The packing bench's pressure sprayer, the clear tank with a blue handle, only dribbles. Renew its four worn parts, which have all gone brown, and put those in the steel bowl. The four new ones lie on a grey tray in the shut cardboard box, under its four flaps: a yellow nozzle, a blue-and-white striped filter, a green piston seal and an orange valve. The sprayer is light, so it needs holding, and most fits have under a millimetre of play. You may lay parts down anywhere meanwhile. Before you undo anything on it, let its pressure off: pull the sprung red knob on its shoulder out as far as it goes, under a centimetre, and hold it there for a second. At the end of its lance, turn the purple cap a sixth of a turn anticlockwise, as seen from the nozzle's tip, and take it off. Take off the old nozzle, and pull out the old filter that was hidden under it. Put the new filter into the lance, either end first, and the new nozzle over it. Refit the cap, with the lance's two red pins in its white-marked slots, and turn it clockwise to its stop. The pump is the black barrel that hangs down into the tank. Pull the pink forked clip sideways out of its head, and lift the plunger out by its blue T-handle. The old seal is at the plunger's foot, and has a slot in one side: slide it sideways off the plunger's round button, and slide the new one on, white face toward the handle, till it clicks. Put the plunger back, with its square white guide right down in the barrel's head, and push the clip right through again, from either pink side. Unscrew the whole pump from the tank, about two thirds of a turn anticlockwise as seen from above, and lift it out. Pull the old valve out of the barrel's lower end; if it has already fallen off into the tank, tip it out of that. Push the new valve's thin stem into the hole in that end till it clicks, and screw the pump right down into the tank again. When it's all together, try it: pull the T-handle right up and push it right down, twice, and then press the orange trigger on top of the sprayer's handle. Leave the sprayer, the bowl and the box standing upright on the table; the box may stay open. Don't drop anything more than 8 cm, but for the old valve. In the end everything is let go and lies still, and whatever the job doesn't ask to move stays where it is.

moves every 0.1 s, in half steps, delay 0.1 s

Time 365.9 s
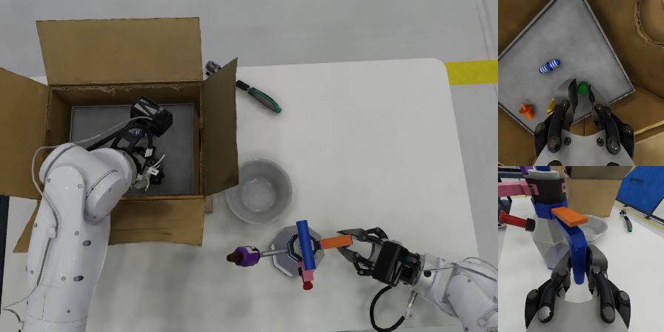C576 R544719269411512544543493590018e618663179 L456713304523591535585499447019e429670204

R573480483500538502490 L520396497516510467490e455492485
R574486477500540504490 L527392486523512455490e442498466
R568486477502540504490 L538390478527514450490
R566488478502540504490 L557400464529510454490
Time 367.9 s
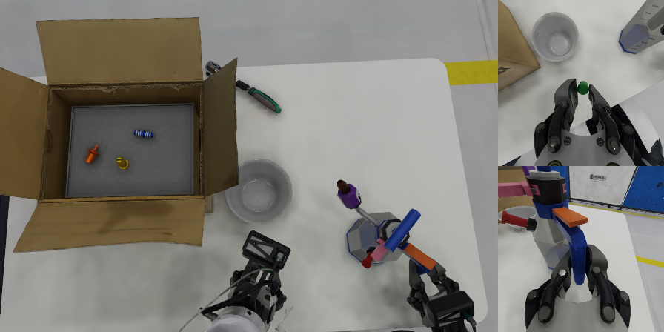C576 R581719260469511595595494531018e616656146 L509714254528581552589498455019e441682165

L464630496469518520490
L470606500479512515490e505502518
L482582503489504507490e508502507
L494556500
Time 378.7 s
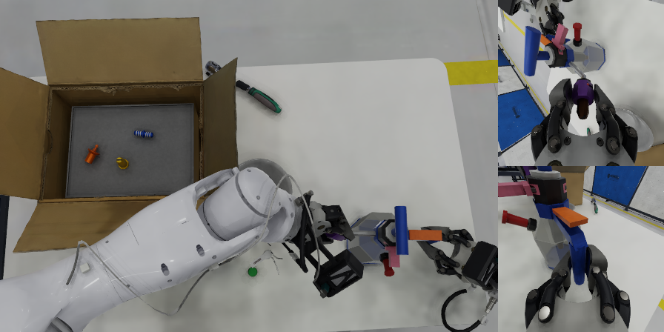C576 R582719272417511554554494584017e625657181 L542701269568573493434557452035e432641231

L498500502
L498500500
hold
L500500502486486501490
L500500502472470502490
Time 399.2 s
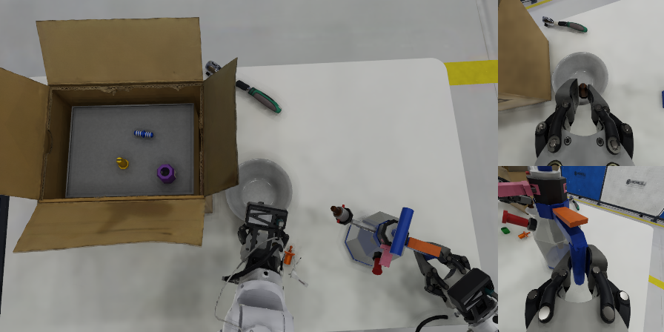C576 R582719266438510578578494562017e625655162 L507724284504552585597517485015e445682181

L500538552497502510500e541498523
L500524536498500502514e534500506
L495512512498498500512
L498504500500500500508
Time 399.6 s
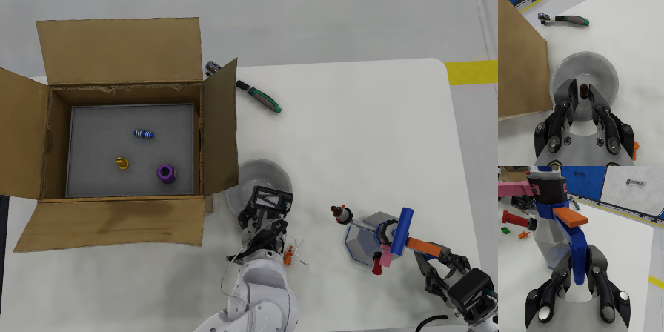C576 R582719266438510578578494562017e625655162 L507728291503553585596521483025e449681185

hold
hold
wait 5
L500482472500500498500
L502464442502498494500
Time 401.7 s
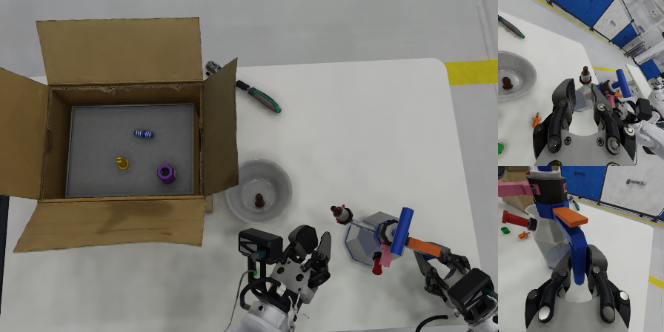C576 R582719266438510578578494562017e625655162 L532692271552520583570433473025e448682158

hold
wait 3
L511502519
L522506538
L527508546500500500495
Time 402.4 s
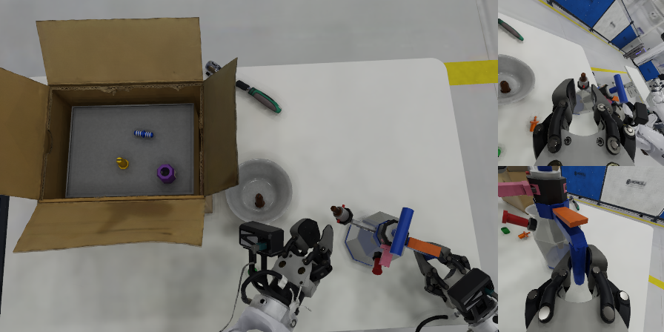C576 R582719266438510578578494562017e625655162 L535693275551520583570434473025e451682162

L525510546500500500495
L514506529500500500495
L503502510500500500495
L500500500500500500495
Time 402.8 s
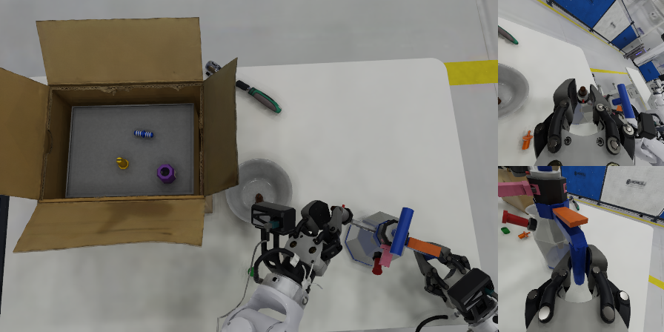C576 R582719266438510578578494562017e625655162 L537694280551520584570434473019e455683166

L500498500500500500495
L500498500500500500495
L500500500500502500495
L500500500500502500495
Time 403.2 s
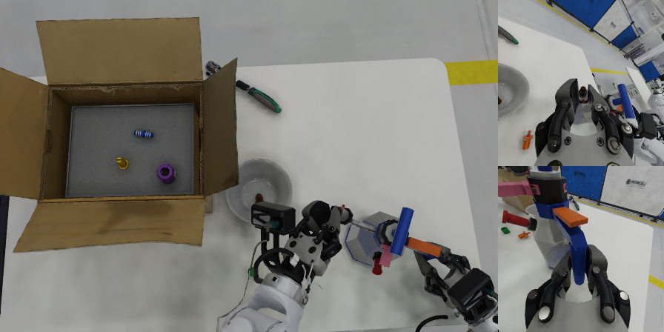C576 R582719266438510578578494562017e625655162 L538694280551521583570434473013e455683166

L500498502500500500495
L500498502500500498495
L500498500500500500495
L500500500500500500495
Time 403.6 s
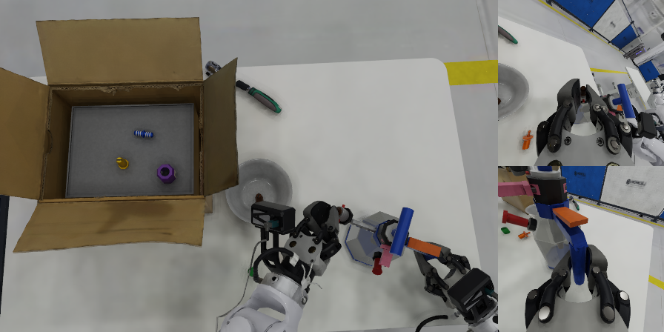C576 R582719266438510578578494562017e625655162 L537694280551520583570433473008e454683166

L500500500500500500495
L500500500500500500509
L492488503
L482478505
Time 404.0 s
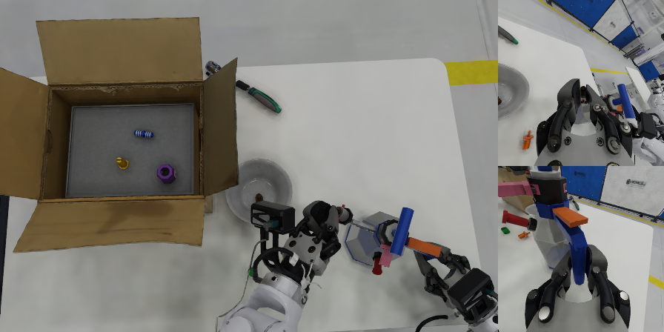C576 R582719266438510578578494562017e625655162 L537693280552521583570434473009e454683166

L475468508
L473468508
L483480507
L492494503
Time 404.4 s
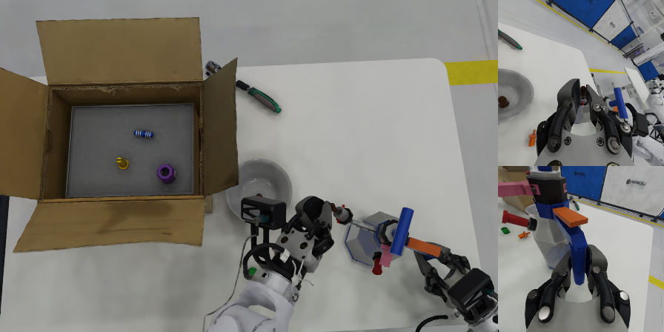C576 R582719266438510578578494562017e625655162 L533688282551520583570434473009e452683167

hold
hold
L487494487498498506500
L476488476497496514500
L470498474498490532500
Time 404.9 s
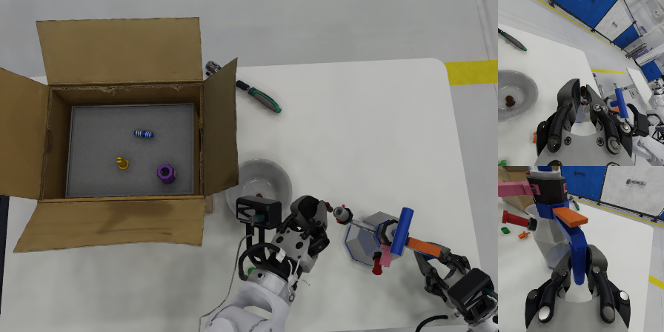C576 R582719266438510578578494562017e625655162 L528687279546526585576440477009e450683167

L468516476497484548500
L466550494502486552500
L463576514506488553500
L456610527504490554500
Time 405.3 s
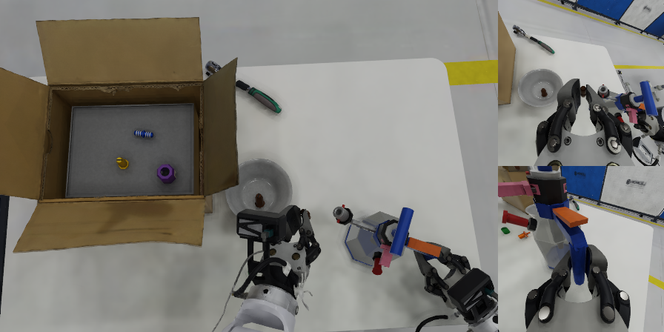C576 R582719266438510578578494562017e625655162 L520699280525537589595472485009e448683170

L462614533505494550500e519500515
L464608530499502548500e517500519
L471602520489506547500
L481570519487510537500
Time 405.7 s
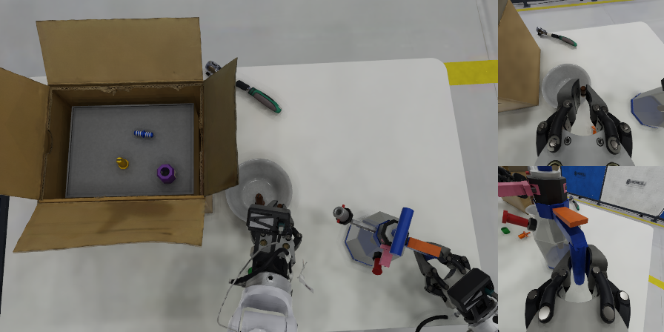C576 R582719266438510578578494562017e625655162 L514717285513544589599502485009e449683175

L493548516488512527500
L500538530493508516500
L505540542498502506500
L504524528500500500514
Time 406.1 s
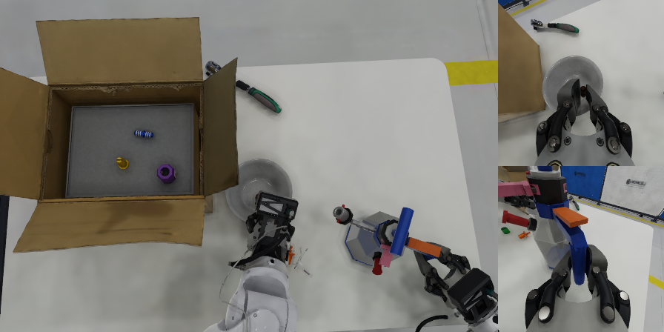C576 R582719266438510578578494562017e625655162 L514726291512550586597513479009e449682181

L499512510500500500512
L498504502500500500508
hold
hold
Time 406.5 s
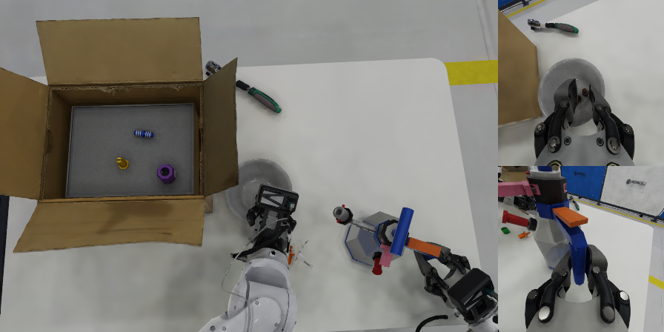C576 R582719266438510578578494562017e625655162 L514727292512550586597513479019e450682182

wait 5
L498482472500502502500
L496466444
L508438410512516505500
L519418391522530507500
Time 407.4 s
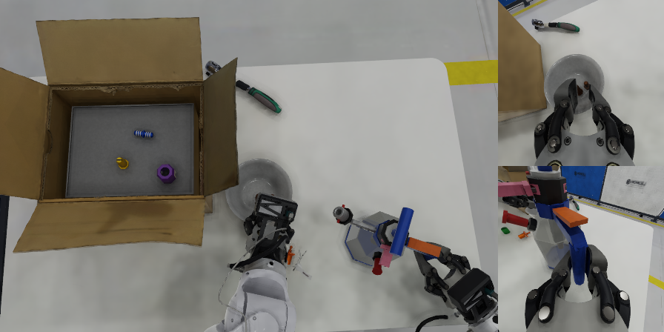C576 R582719266438510578578494562017e625655162 L513718280516546587595518473019e441681177

L517410393519538509500
L514404407517540509500
L494388437513542511506e405470482
L481382453509546515506e400460497
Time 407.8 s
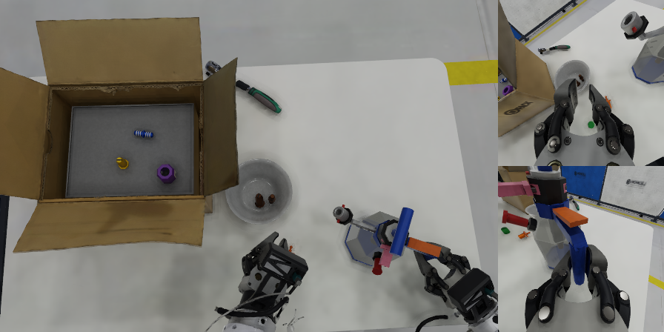C576 R582719266438510578578494562017e625655162 L515702264536540584583528451021e425677172

L452378495505546516507
L438384522501544518500
L420398559496536524506
L415416574492532526500
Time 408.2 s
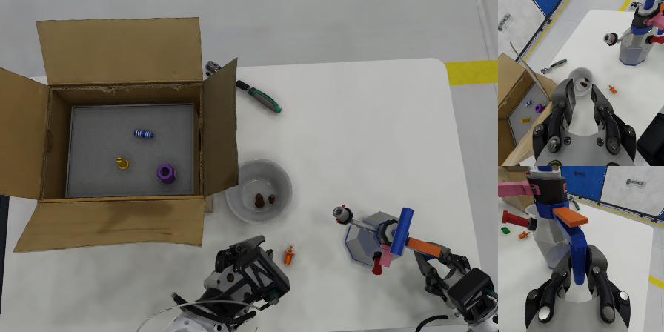C576 R582719266438510578578494562017e625655162 L504683266555550567558535426029e407666180

L405442594490524527506
L401468600486518529500
L403496602480510531505
L403510602480504533500e519468581
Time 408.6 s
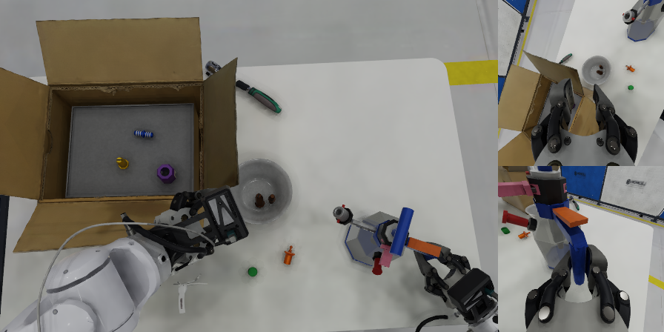C576 R582719266438510578578494562017e625655162 L484677285551570549536535413035e402655198

L411534596478500535500e531474580
L414548592474496534500
L418566583472492534500
L423576577474488534500
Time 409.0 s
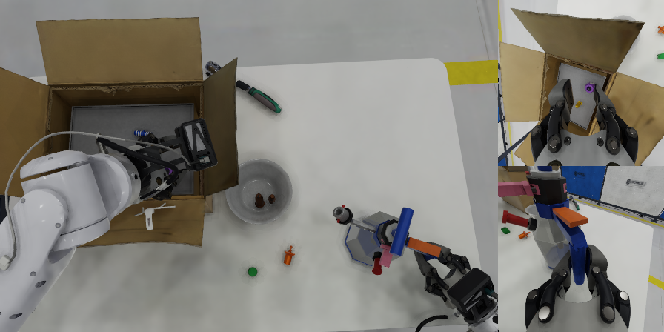C576 R582719266438510578578494562017e625655162 L468685301533586538531528409036e408649212

L427590569471484536500e551456576
L427598565469480536500e567450579
L438582550476484530500
L452564535482488525500
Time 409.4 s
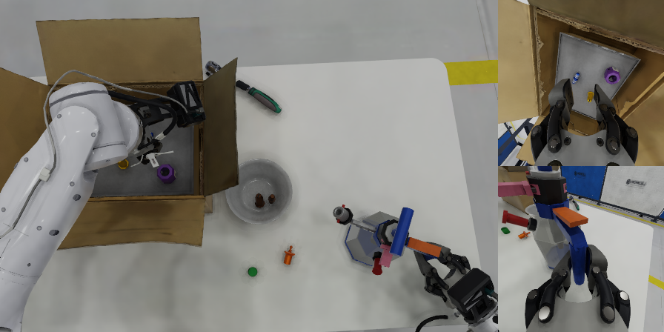C576 R582719266438510578578494562017e625655162 L455702314509597523535519408036e419642225

L473532518491492513500
L492512505496496504500e509484511
Le496488504
L494500500
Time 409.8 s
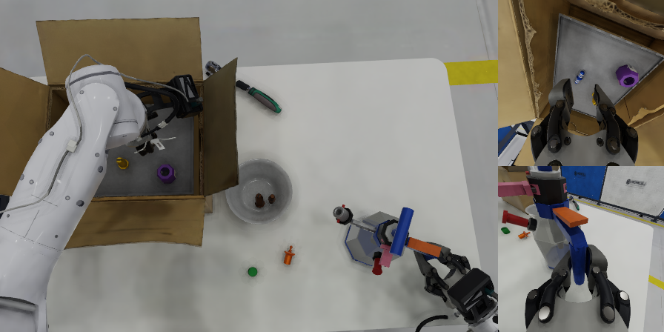C576 R582719266438510578578494562017e625655162 L453706316503598519537517408036e425639229

L494502500
hold
hold
hold
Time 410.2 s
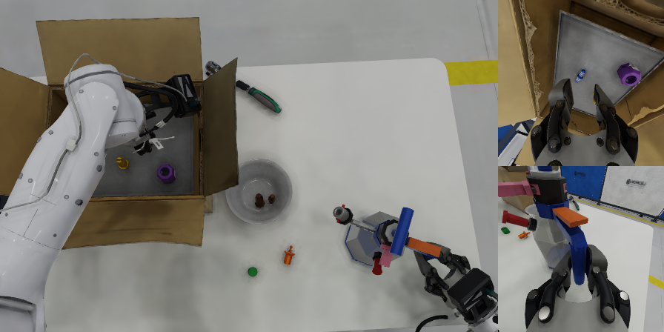C576 R582719266438510578578494562017e625655162 L452706316503598519537517409036e425639230

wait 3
L502516502
L502532506
L502542504
L502544502
L502544504
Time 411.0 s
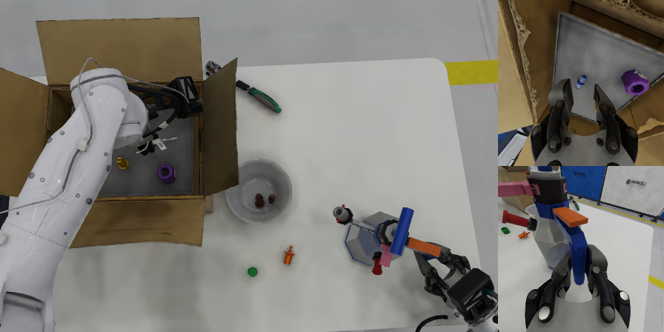C576 R582719266438510578578494562017e625655162 L452713318503598520537517409036e428639231

L502544504e521494509
L498528500498500502464e510494507
L492508499500500504464
L498498500500500500476
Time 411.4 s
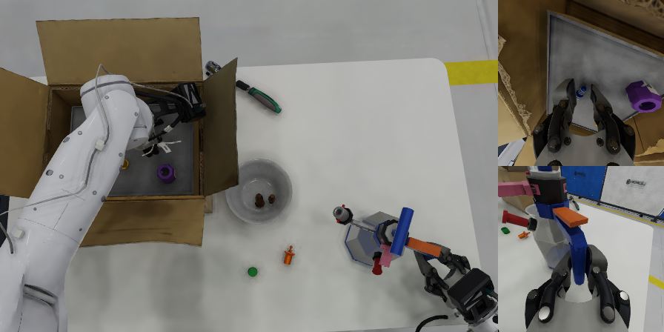C576 R582719266438510578578494562017e625655162 L453718319503598519537517409008e431639232

L502500498500500500493
L500502498500500500493
L500502498500500500493
hold
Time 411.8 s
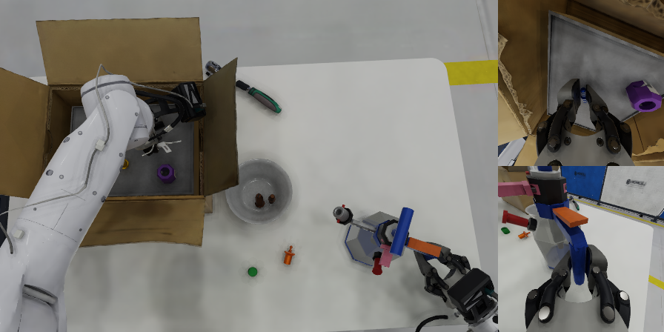C576 R582719266438510578578494562017e625655162 L453718318503598519537517409008e430639231

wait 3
L500476496
L499452490
L501440492
L502438494
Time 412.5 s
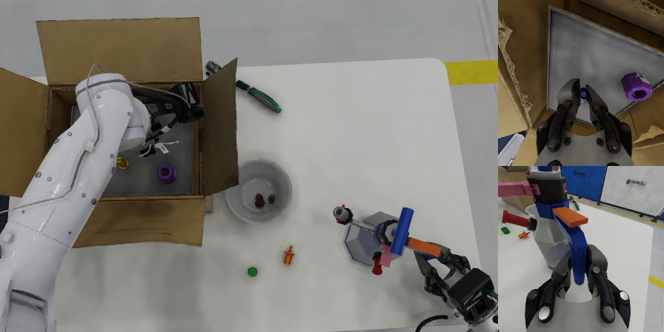C576 R582719266438510578578494562017e625655162 L452712316502598518538516409008e427639230

L504462500
L502484504
hold
hold
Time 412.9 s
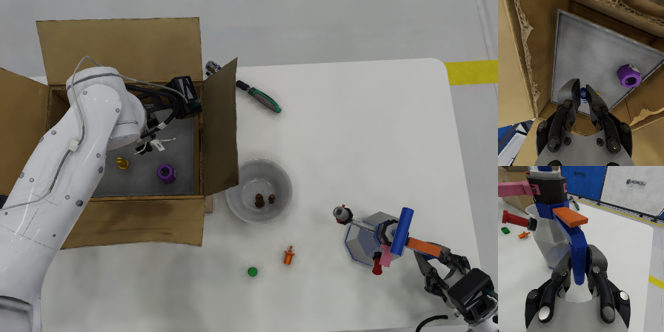C576 R582719266438510578578494562017e625655162 L453706316504598520539517409008e421639227

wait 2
L517482485505494488493
L532468470508486476493
L552446447513478461493
L569432432515472449493
L573424425518470445493e413520416
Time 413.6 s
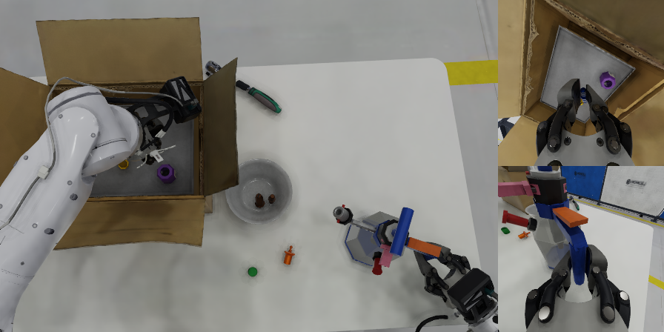C576 R582719266438510578578494562017e625655162 L463695305527591531559510420008e409642217

L575424423518470447493e428520415
L576428421515468449493
L582430417515466449493
L586438418515464451493
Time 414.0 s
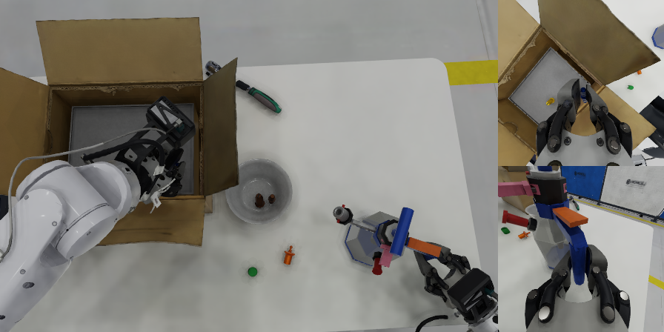C576 R582719266438510578578494562017e625655162 L476683293545575549577495437008e399647203

L592444416515462453493
L599462425515460455493
L607478433517458457493
L618506446521460457493
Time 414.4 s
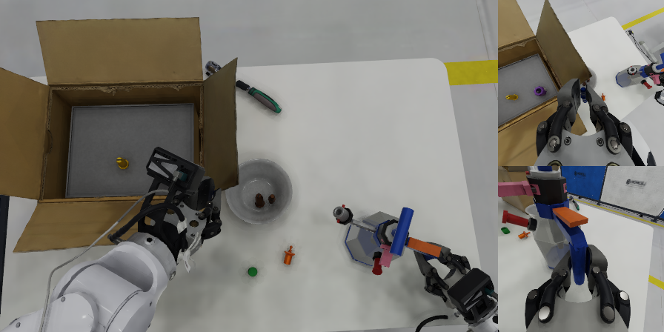C576 R582719266438510578578494562017e625655162 L494673281546551573589475462008e404659190

L625528458523462457493e635624429
L624552474523464457493e669620399
L619566490525464456493
L604570503523468461493
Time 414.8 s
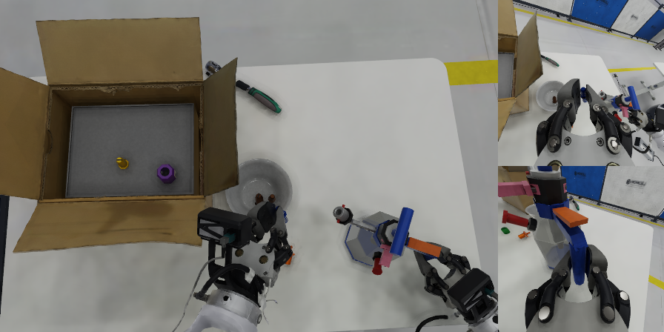C576 R582719266438510578578494562017e625655162 L518677277534518592585453478008e431678177

L594570508518474467493e663520433
L563554522509486483493e612504476
L534546532498494496493
L508520527
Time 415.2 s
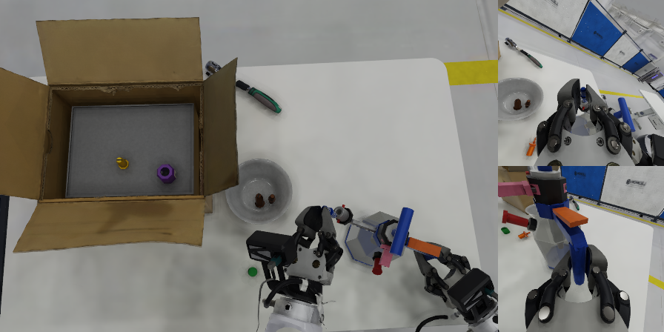C576 R582719266438510578578494562017e625655162 L532687281525506597580443483008e454683168

L505504510
hold
hold
hold
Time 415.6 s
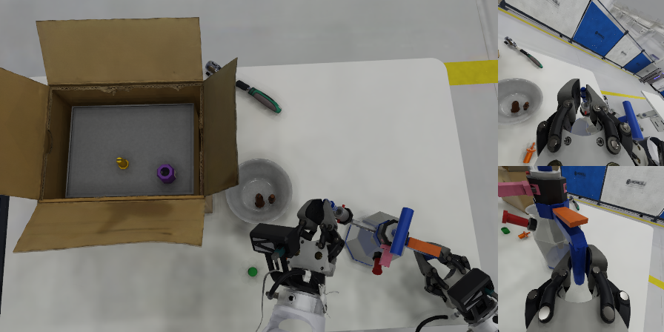C576 R582719266438510578578494562017e625655162 L533688282525506597580443483008e456683170

L502504498504502502493
L504508494508502505493
L508514495506502502493
L513518493
L514520495
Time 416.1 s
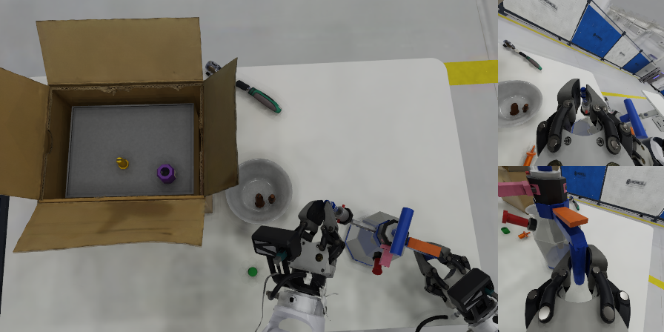C576 R582719266438510578578494562017e625655162 L534689281525502597581444480008e457683170

L515518493
L517520491
L519526491
L513520491
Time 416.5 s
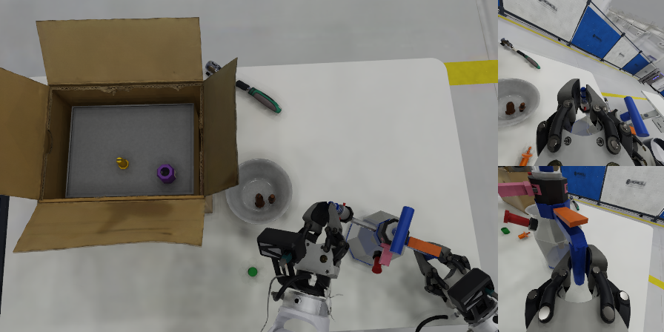C576 R582719266438510578578494562017e625655162 L536692281525502597581444480008e459682170

L504508496
L500506496
L500506496
L502504496
L502504498
L500504498
L500504498
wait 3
L500500500500500502518
L500500500500500502518
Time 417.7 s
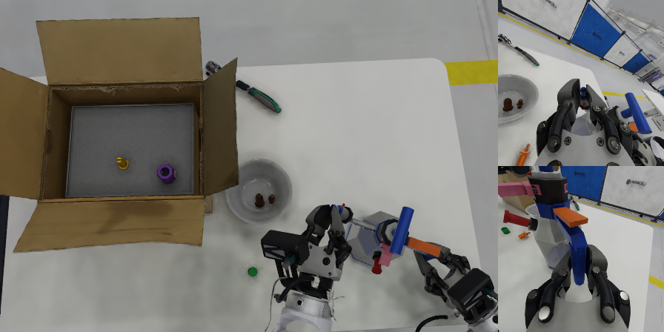C576 R582719266438510578578494562017e625655162 L537693280526503597581444480010e459682169

L500498500500500500514
hold
hold
hold
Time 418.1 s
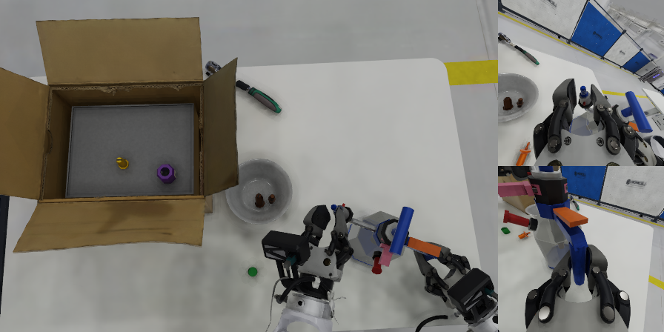C576 R582719266438510578578494562017e625655162 L537693280526503597581444480024e457682168

hold
L486490477
L471484452
L445462460488508505500
L423440485477516508500
L397408509479516509500
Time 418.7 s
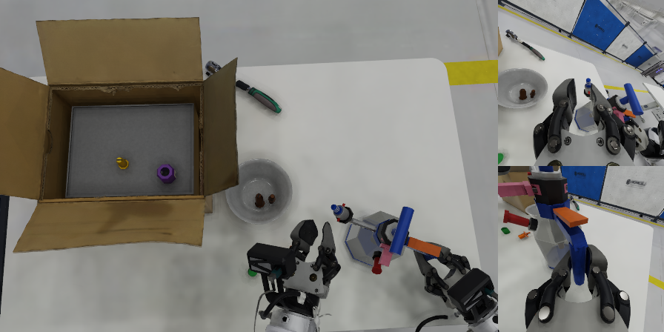C576 R582719266438510578578494562017e625655162 L524687273532517593582446481024e443682167

L391402517477516510500e394482531
L384408528477516512500e407476540
L379416536479514513500
R500488506498492500490 L372440547483508517505
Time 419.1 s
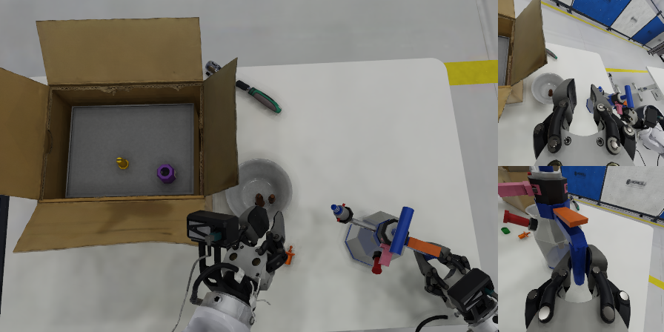C576 R582719266438510578578494562017e626654163 L505675277541536584584450481024e425677173

R501478512498482500490 L372456553485506521505
R503478518502474498490 L374494558484502525506
R504480524504472500490 L373518564486496527500e458468529
R504482530504472502490 L382554554482494527500e473476520
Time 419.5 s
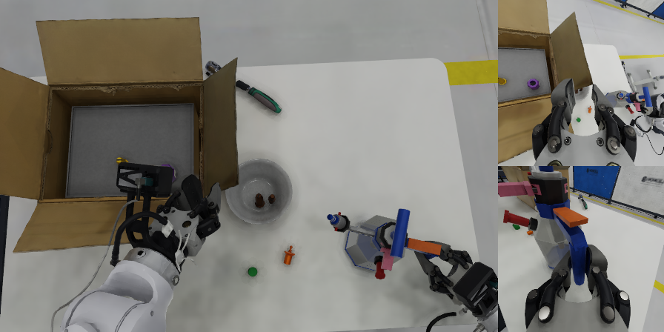C576 R582719266426513566566496575017e627654169 L480673287535552578591463483030e411669182

R504484532506472502490 L386566550480492527500
R502490530506478500490 L389582541476492530500
R502494528504484502490 L391586535474494530500
R499500518504492502490 L394594523470494532500
